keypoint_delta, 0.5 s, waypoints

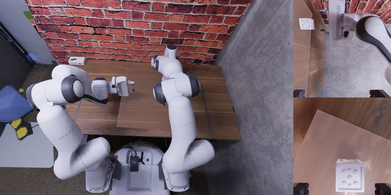R 194 1001 838, 2 100 3, 35 2 -94, 77. L -80 902 619, 100 0 5, 0 -100 0, 77. Camera 1111, 2 86 51, 100 -2 0

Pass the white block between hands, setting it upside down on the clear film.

R499495488497502498501498490 L500500500500495500500504500
